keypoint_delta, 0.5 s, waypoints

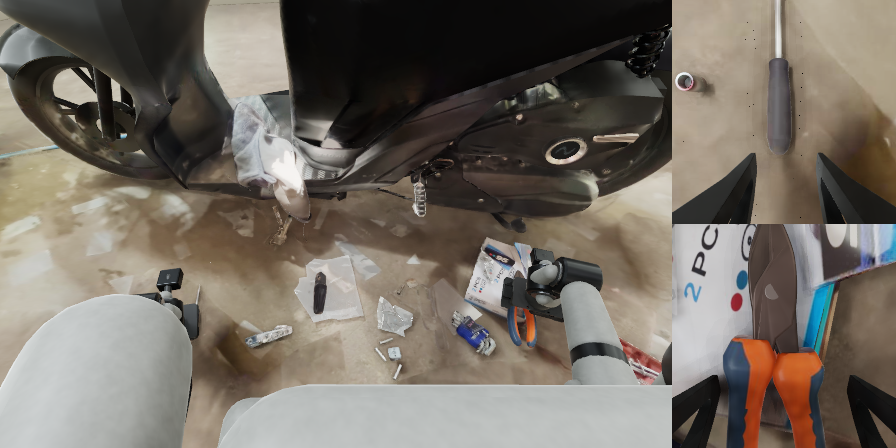R 446 699 413, 13 93 35, 95 -1 -32, 82. L -330 683 348, -7 91 40, 99 0 17, 37. Base. Camera 752, 0 72 70, 100 0 0

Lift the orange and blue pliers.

R498500504535499488459501515 L500494497504500500495500498 B500500500
